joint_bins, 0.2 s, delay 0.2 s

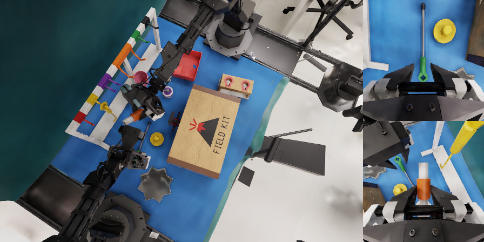R joints -11 21 7 163 -20 -159, 136 84 115, 23 63 -74, 94 -33 1, 30. L joints 17 -10 57 -10 25 17, 83 215 40, 6 -27 -96, -98 -21 0, 42. Camera -118 201 891, 12 -22 -97, -87 -49 0

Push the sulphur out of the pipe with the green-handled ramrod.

128 128 128 128 128 128 73 128 133 129 125 122 131 156
